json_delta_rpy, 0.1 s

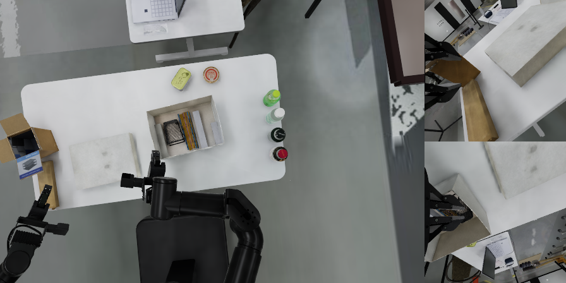R 510 -23 205, 70 11 -71, 70 -35 63, 12. L 414 440 160, 72 2 -70, -55 63 -54, 43. Camera 470 -233 1366, 6 -2 -100, -11 -99 1

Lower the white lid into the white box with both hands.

{"right": {"position": {"x": -5.5, "y": 10.1, "z": -0.4}, "rotation": {"roll": -1.7, "pitch": -1.4, "yaw": 3.2}, "grip": 0.09}, "left": {"position": {"x": 5.3, "y": -3.6, "z": -4.6}, "rotation": {"roll": -2.9, "pitch": -0.7, "yaw": 2.5}, "grip": 0.28}}
